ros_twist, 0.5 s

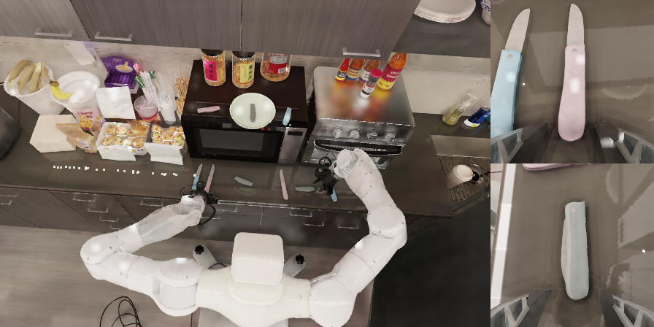R 504 -260 34, -2 34 -94, 100 6 0, 37. L 434 235 12, 64 -4 -77, -6 -100 -1, 38. Camera -84 34 1216, 50 3 -87, 10 -100 2

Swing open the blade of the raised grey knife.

right_twist: {linear: {x: 0.001, y: 0.004, z: -0.029}, angular: {x: 0.00, y: 0.00, z: 0.00}}
right_gripper: {position: 0.038}
left_twist: {linear: {x: 0.000, y: 0.000, z: 0.000}, angular: {x: 0.00, y: 0.00, z: 0.00}}
left_gripper: {position: 0.038}
